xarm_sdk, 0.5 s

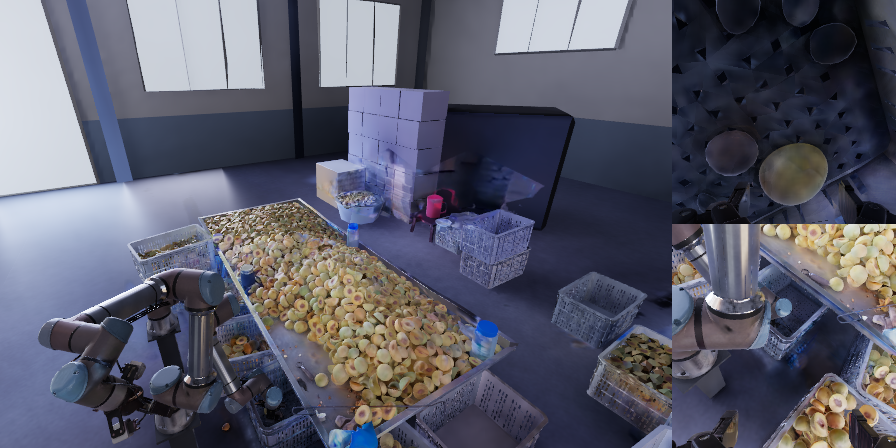R -8 -600 786, 45 19 -87, 65 -74 17, 87. L 417 -187 45, 6 51 -86, -87 45 20, 74. Camera 106 -1429 1685, 45 79 -41, 87 -50 0
right.set_servo_cartesian([-8.0, -599.9, 785.6, 168.9, -27.1, 46.2])
right.set_gripper_position(844)
left.set_servo_cartesian([417.1, -186.5, 45.2, 166.8, 28.0, -123.3])
left.set_gripper_position(714)

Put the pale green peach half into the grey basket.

right.set_gripper_position(850)
left.set_servo_cartesian([406.8, -250.4, 168.0, 174.2, 13.6, -133.1])
left.set_gripper_position(711)
